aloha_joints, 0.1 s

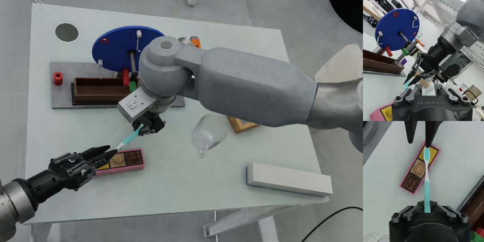R joints 21 81 -82 72 11 -22 -68, 506 -4 65, 1 -3 -100, 80 60 -1, 12. L joints 52 -23 30 -101 -94 -7 32, 430 81 150, 50 -86 -9, -58 -41 71, 27. Camera 161 195 880, 40 -33 -86, -13 -94 31
[0.905, -0.407, 0.523, -1.754, -1.641, -0.118, 0.567, 0.27, 0.366, 1.409, -1.432, 1.257, 0.192, -0.388, -1.184, 0.12]

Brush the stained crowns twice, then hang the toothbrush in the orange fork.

[0.905, -0.407, 0.523, -1.754, -1.641, -0.118, 0.567, 0.27, 0.374, 1.359, -1.440, 1.286, 0.184, -0.367, -1.178, 0.08]
